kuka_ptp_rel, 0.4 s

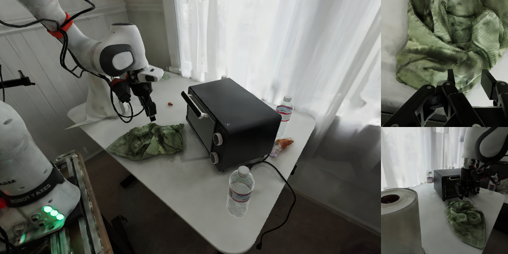R joints 25 -4 -9 -155 -5 155 24, 399 118 139, 4 0 -100, 5 100 0, 40. Camera 197 -501 566, 42 66 -62, 81 -58 -6

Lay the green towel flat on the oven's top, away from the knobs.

PTP_REL {A1 0.72, A2 1.05, A3 0.64, A4 0.69, A5 0.86, A6 -0.15, A7 -0.01}
GRIP(39.5)
